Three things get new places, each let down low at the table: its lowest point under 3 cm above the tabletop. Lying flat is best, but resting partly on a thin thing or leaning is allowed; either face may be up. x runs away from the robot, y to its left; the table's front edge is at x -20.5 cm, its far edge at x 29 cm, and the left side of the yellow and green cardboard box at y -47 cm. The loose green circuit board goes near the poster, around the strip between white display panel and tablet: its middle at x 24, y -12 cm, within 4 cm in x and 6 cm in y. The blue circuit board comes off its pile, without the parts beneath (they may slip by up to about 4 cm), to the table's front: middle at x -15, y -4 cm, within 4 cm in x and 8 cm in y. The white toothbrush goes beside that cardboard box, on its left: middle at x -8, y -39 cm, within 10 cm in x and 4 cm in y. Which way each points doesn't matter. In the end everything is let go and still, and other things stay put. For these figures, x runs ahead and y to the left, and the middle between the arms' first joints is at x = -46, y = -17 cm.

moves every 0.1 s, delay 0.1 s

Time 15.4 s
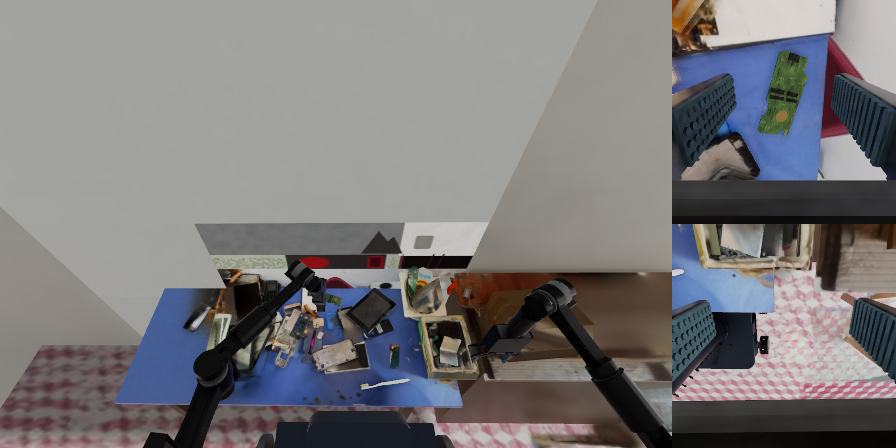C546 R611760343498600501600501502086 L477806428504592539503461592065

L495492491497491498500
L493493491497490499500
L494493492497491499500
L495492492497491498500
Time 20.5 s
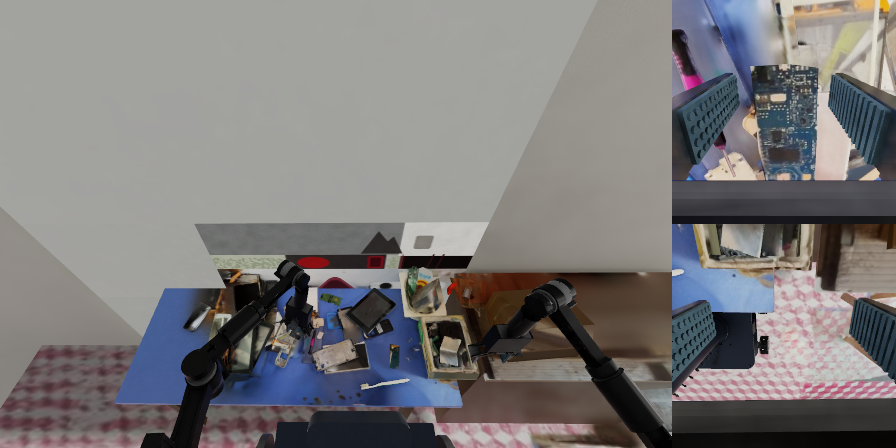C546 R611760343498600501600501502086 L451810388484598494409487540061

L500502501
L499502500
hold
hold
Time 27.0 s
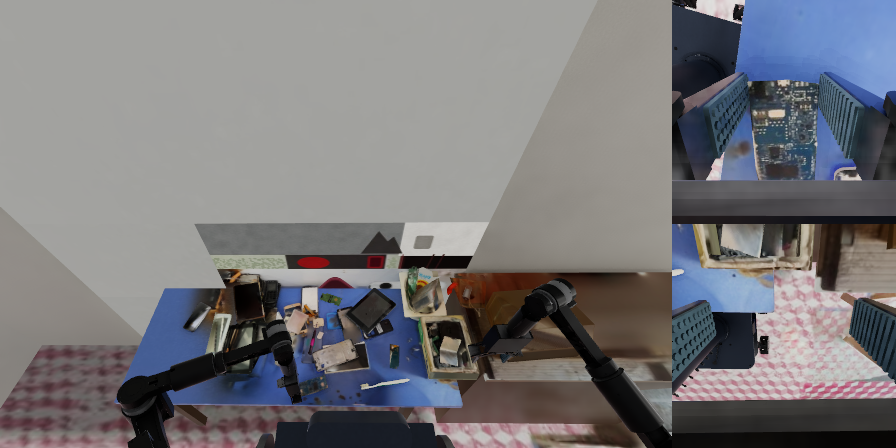C546 R611760343498600501600501502086 L455817337500600500475500597047

L500510499
L500507500
L500504500
L500502500500501500516
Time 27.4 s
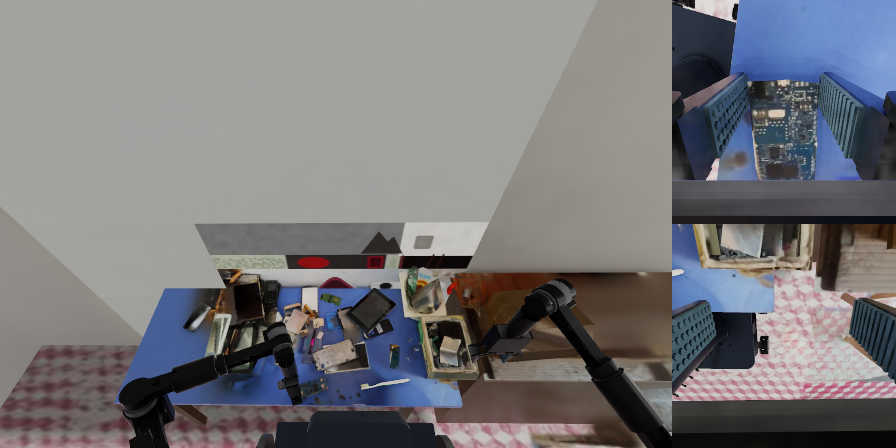C546 R611760343498600501600501502086 L455820337500600500475500597047

L500501500500501500516
L500500500500500500513
hold
hold
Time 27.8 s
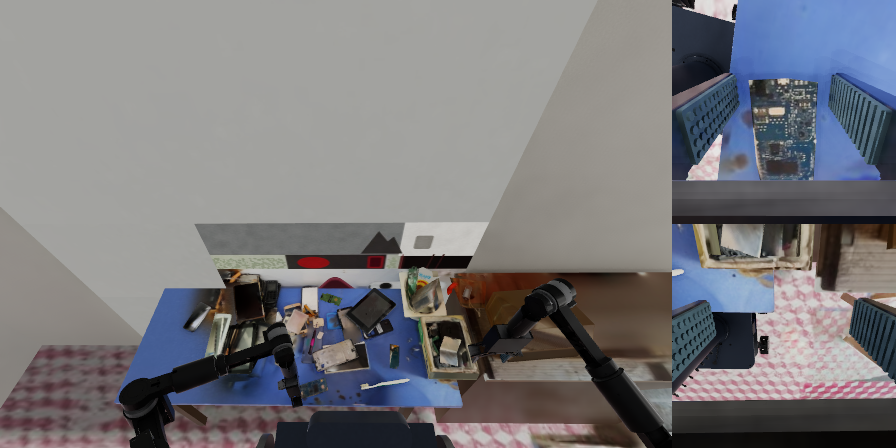C546 R611760343498600501600501502086 L455821337500600500476500597061

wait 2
L500495500
L500489500
L499487500
L500487500
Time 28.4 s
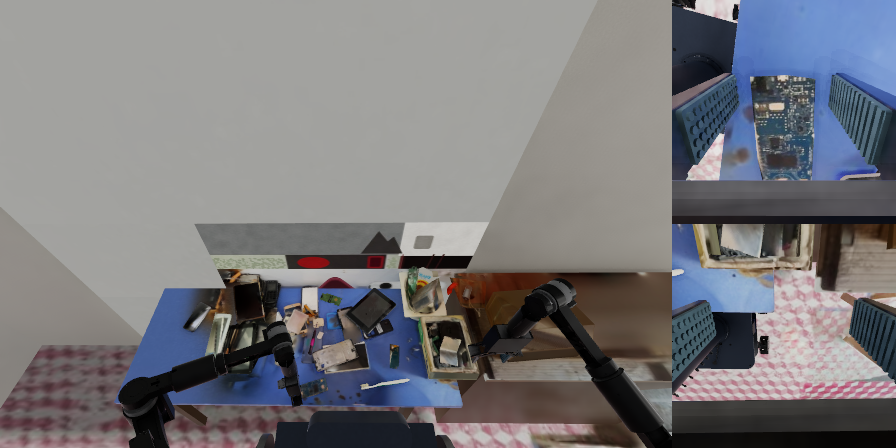C546 R611760343498600501600501502086 L455818337500600500476500597061

L500488501
L500488500
L500487500
L500487500
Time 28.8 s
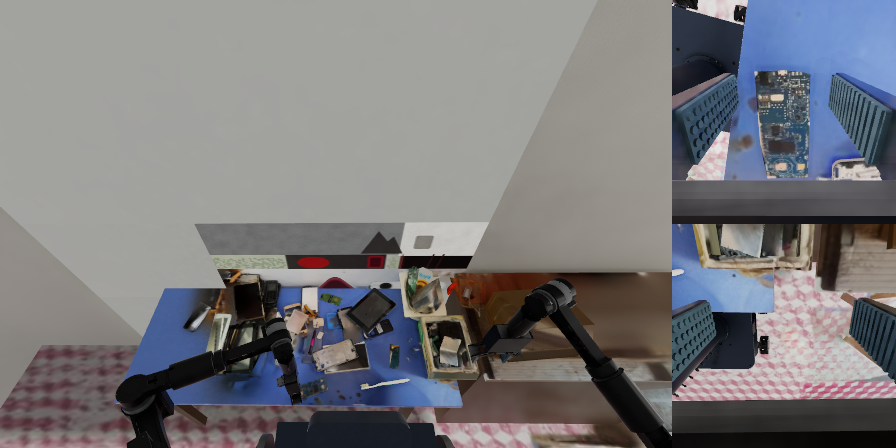C546 R611760343498600501600501502086 L455813337500600500476500597061

L500488500
L500488500
L499487500
L500487500
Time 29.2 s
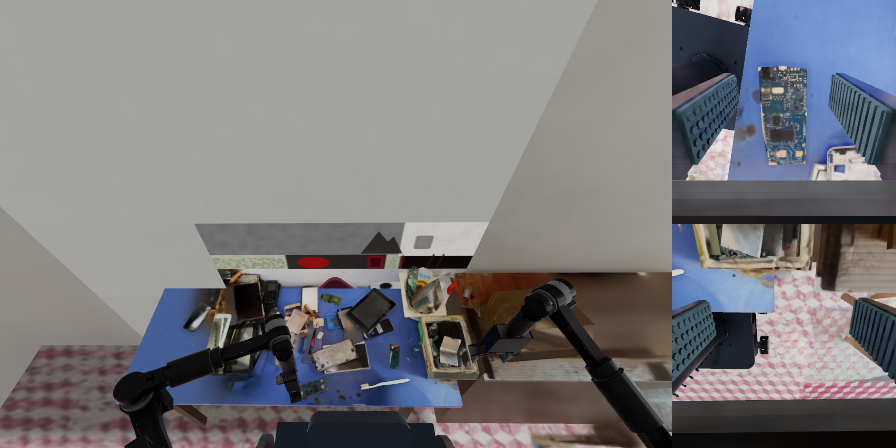C546 R611760343498600501600501502086 L455807337500600500476500597061

L500493500
hold
hold
hold
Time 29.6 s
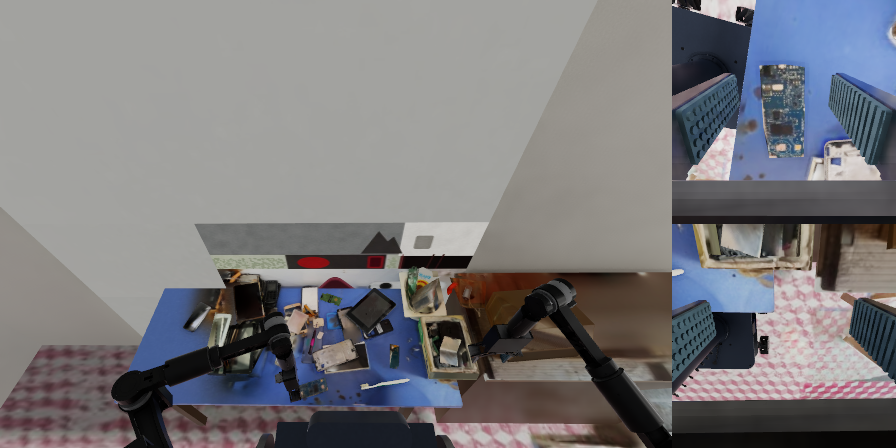C546 R611760343498600501600501502086 L455805337500600500476500597061

hold
R499502502500502500500
R497504503500504499500
R496505504500506498500
R494507506499507498500
R492509507499508498500
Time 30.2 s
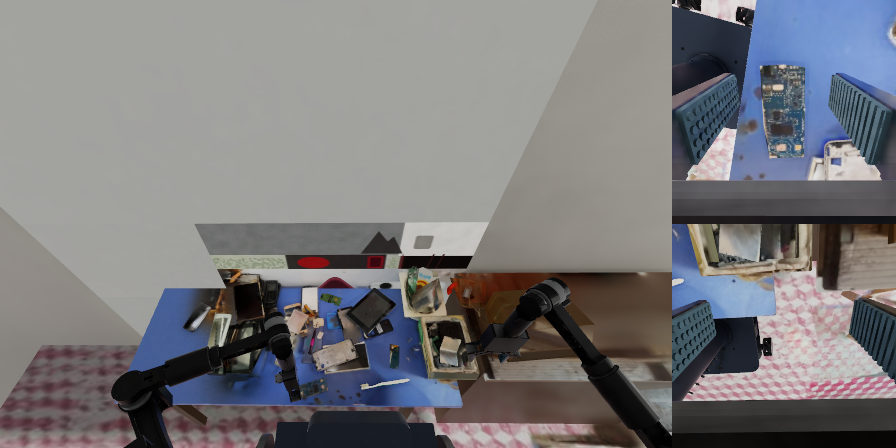C546 R610762345500600500600500494086 L455805337500600500476500597061

R491511508500510498500
R489512509500511498500
R487514509500512498500
R485516509500513498500
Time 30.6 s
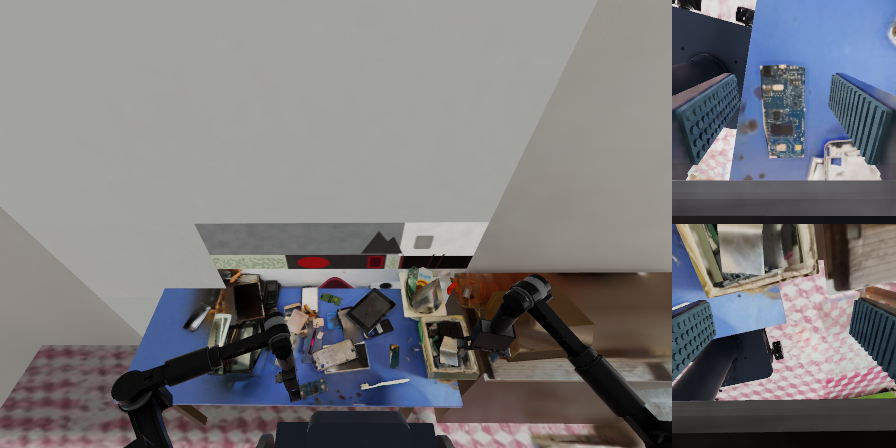C546 R606767348503600500597497477086 L455805337500600500476500597061

R483517509501513497500
R480518509501513497500
R477520508501514498500
R476521507501515499500
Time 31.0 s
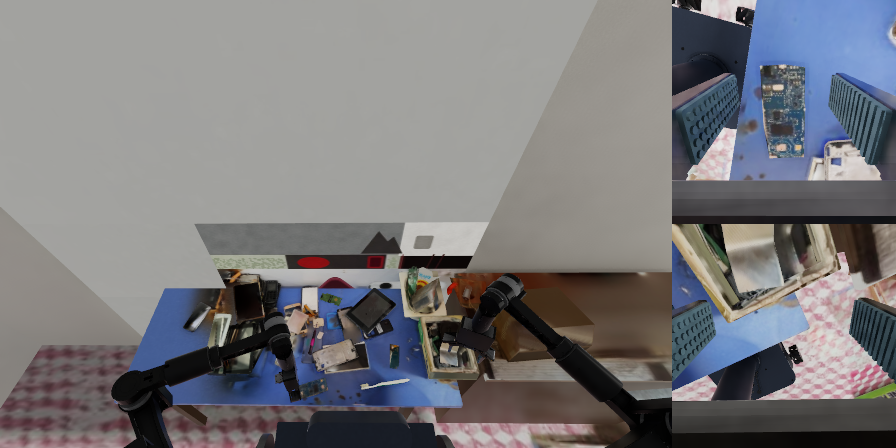C546 R598774353507600500589493455086 L455805337500600500476500597061

R474522506501515499500
R472522504501515499500
R470523503501515499500
R468524501502515500500
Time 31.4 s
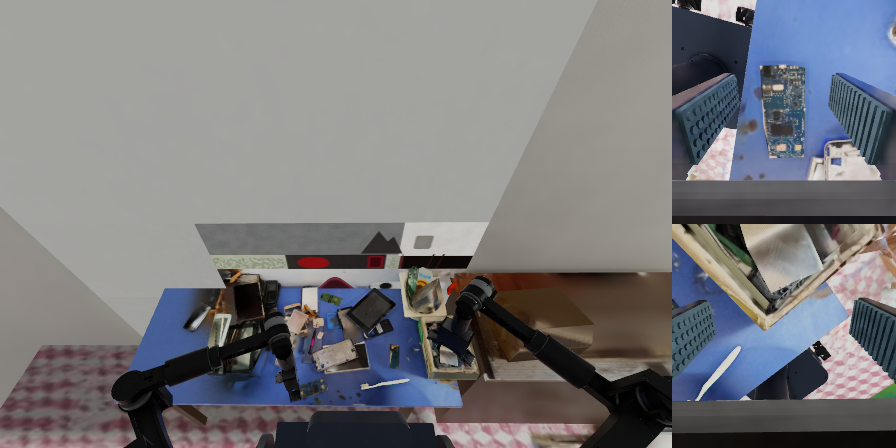C546 R587784355509600500575493434086 L455805337500600500476500597061

R466523499502515501500
R466523497501514501500
R466522495501514501500
R465521494501514501500
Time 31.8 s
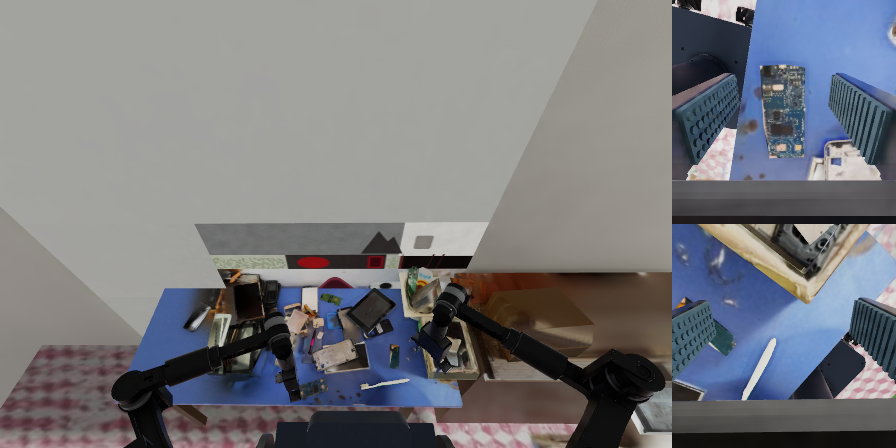C546 R573794355508600501556496418086 L455805337500600500476500597061

R465521492501513502500
R466519490501512502500
R467517490500511502500
R468516489500511502500
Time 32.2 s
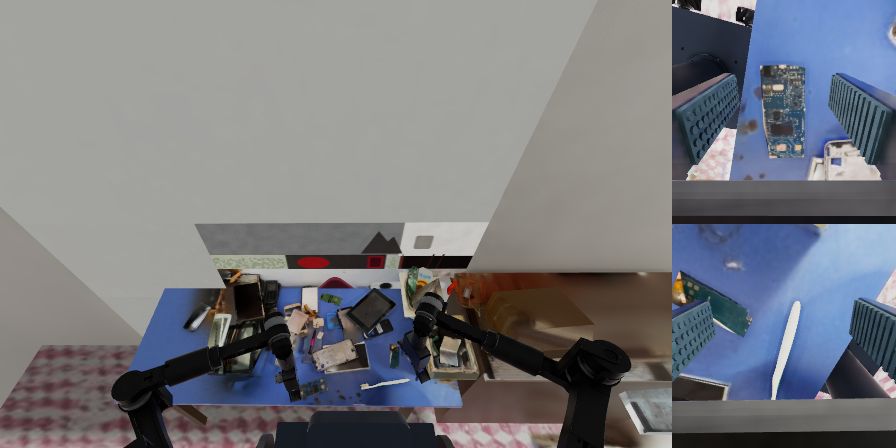C546 R558802352506600501538498407086 L455805337500600500476500597061

R471515489500510502500
R474512489500508503500
R477510490500508502500
R481508491499507502500
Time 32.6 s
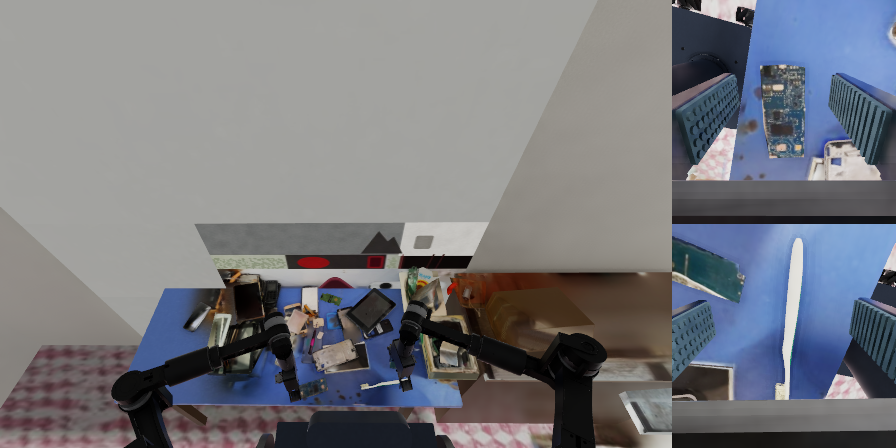C546 R546808347503600500522500403086 L455805337500600500476500597061

R484506492499505502500
R489505495500504501500
R494503497
R498501499
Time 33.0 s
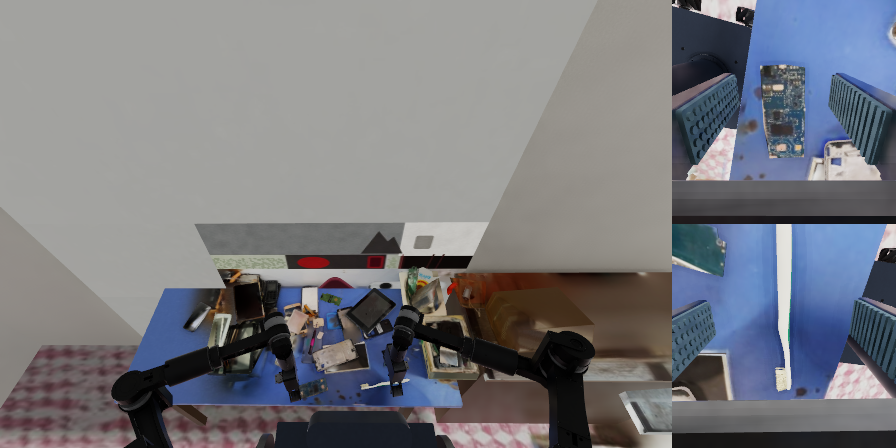C546 R540810345501600500515500401086 L455805337500600500476500597061

hold
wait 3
R501502500500500500460
R501504500500500500460
R501505499500500500465
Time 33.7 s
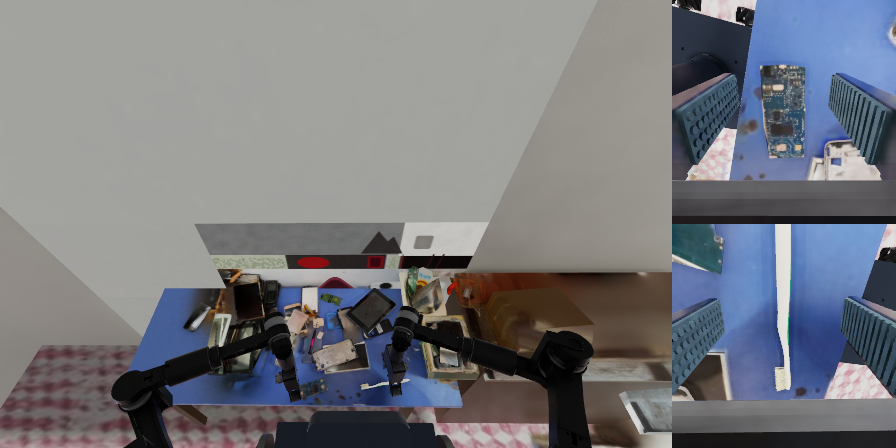C546 R540811344501600500515500401067 L455805337500600500476500597061

R501504500500501500485
R501503500
R501503500
R501503500
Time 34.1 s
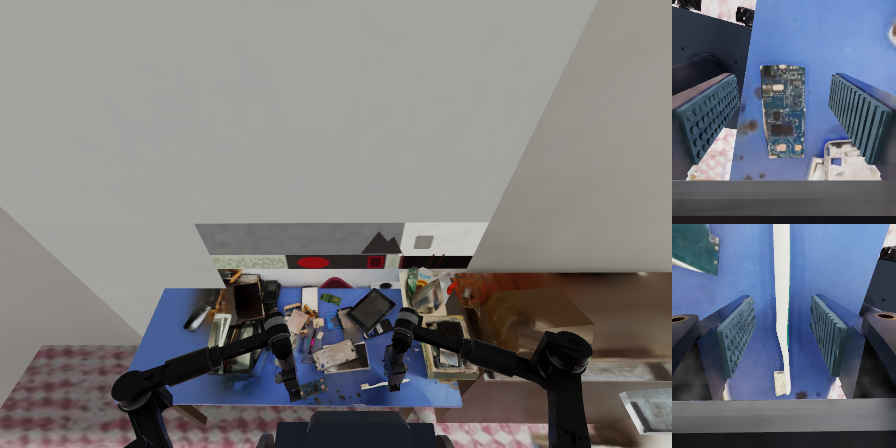C546 R540813344501600500515500401039 L455805337500600500476500597061

R501503500
R500503500
R500502500
R501501500
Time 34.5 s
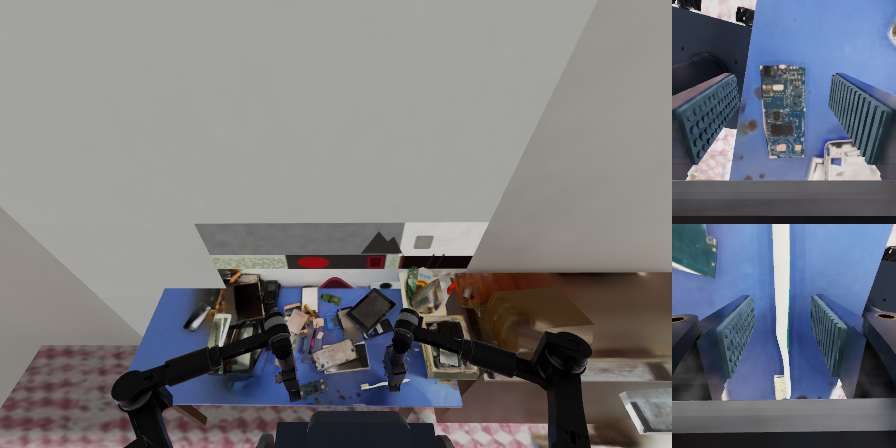C546 R541814344501600500514500401040 L455805337500600500476500597061

R501502500
R500502500
R500502500
R501502500
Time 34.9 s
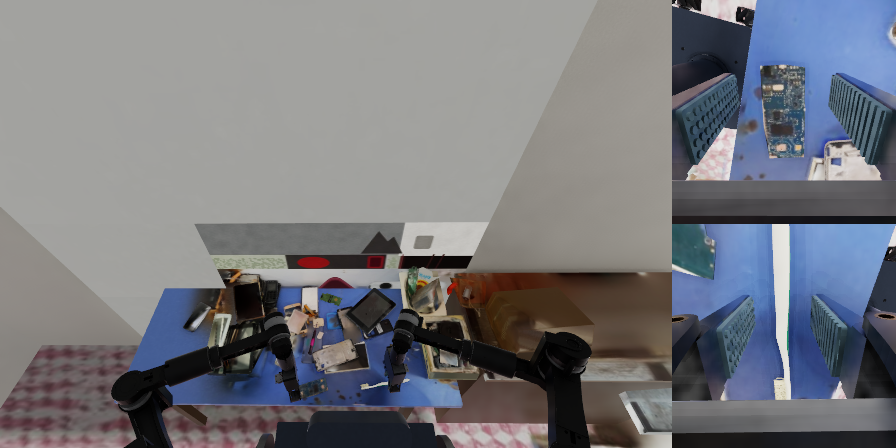C546 R541815344501600500514500401040 L455805337500600500476500597061

R501503499
R501503500
R500502500
R500502500
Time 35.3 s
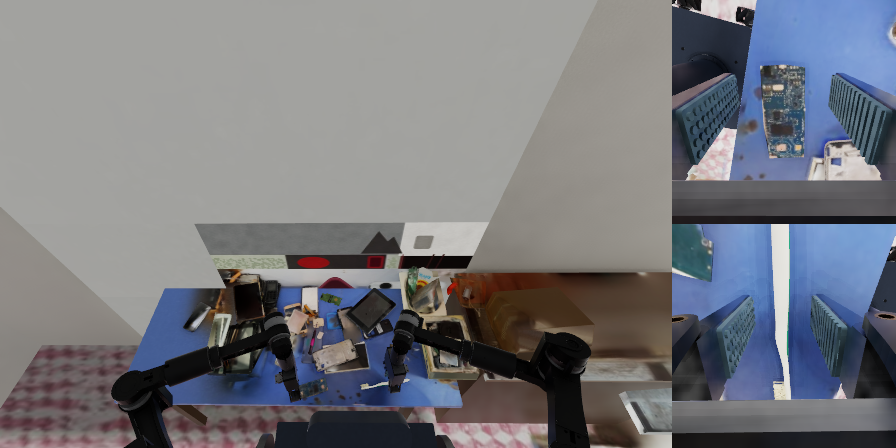C546 R541816344501600500514500401040 L455805337500600500476500597061

hold
hold
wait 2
R501503501500501500495
R502506501500502500495
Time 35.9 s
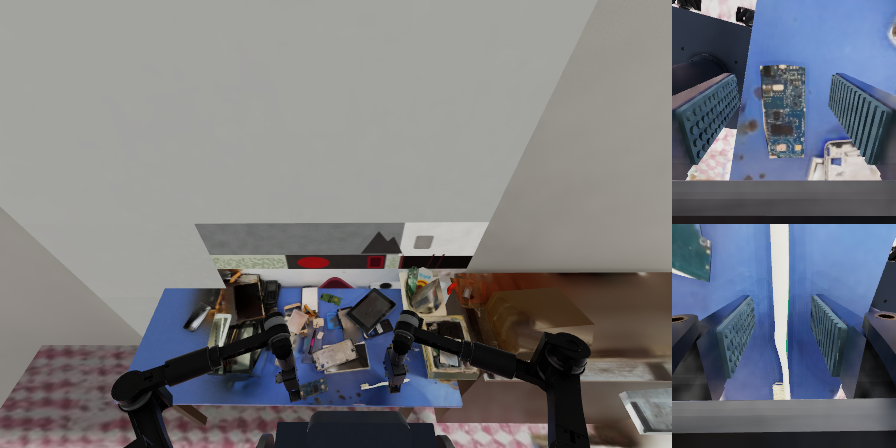C546 R541816344501600500514500401039 L455805337500600500476500597061

R501507501500501499495
R500506501
R500506500
R500504499
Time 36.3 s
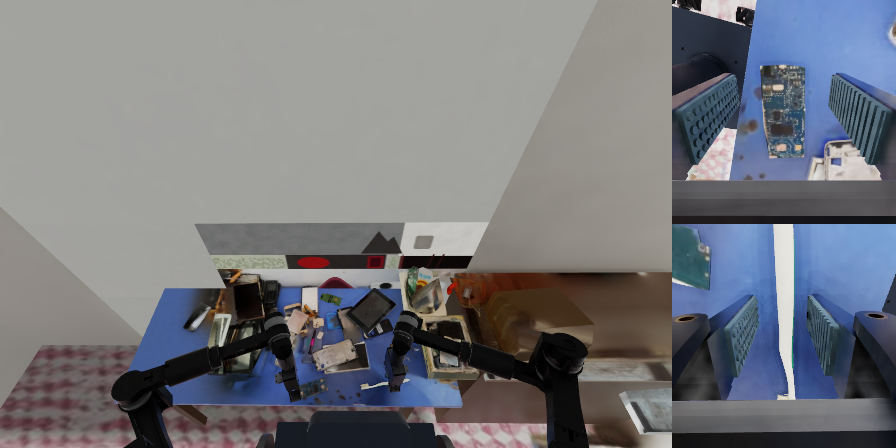C546 R542819345501600500513500401034 L455805337500600500476500597061

R500501499500500500495
R500500500500500500495
R500500500500500500492
R500500500500500500492
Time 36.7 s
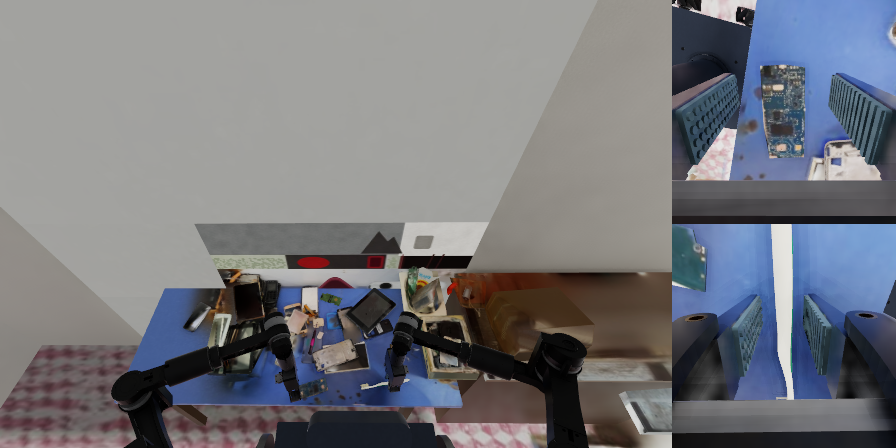C546 R542820345502600500513500401029 L455805337500600500476500597061

R500500500500500500492
R500500500500500500492
R500500500500500500492
R500500500500500500492
